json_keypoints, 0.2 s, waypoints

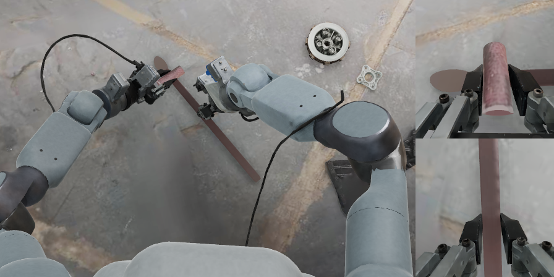R 468 45 15, 1 36 -93, 66 -70 -27, 20. L 556 134 36, 53 -60 -61, -75 -66 1, 26. Camera 104 8 1442, 20 1 -98, 6 -100 0
{"right": {"points": [466.2, 1.4, 126.8, 454.6, 59.2, 20.4, 480.7, 31.2, 9.8]}, "left": {"points": [492.8, 205.3, 108.4, 538.6, 118.3, 35.8, 573.2, 149.0, 35.5]}}

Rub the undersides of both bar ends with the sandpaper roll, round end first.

{"right": {"points": [466.6, 0.4, 126.3, 461.6, 50.4, 16.8, 474.8, 36.3, 11.6]}, "left": {"points": [500.9, 219.1, 106.6, 557.5, 142.8, 32.6, 572.2, 156.3, 32.6]}}
